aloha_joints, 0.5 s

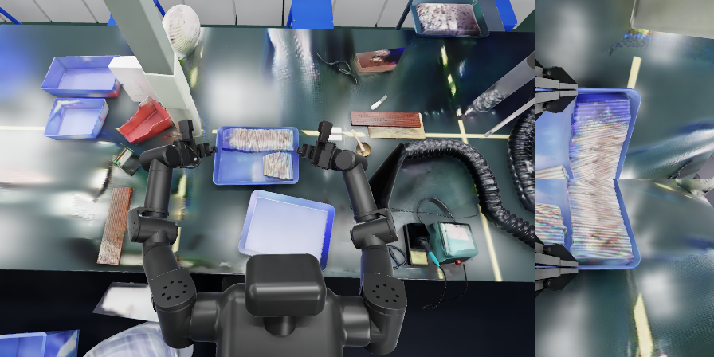R joints -47 -16 27 -58 -78 56 -24, 620 -98 78, 47 42 -78, 0 -88 -48, 2. L joints -50 32 -27 -53 69 63 1, 614 270 81, 47 -42 -78, 0 -88 47, 2. Camera 64 26 1211, 35 1 -94, 2 -100 0
[-0.871, 0.557, -0.466, -0.934, 1.196, 1.099, 0.013, 0.02, -0.823, -0.276, 0.467, -1.006, -1.359, 0.977, -0.415, 0.02]

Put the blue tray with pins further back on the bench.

[-0.911, 0.526, -0.513, -0.831, 1.138, 1.047, -0.062, 0.00, -0.890, -0.239, 0.522, -0.870, -1.293, 0.943, -0.322, 0.00]
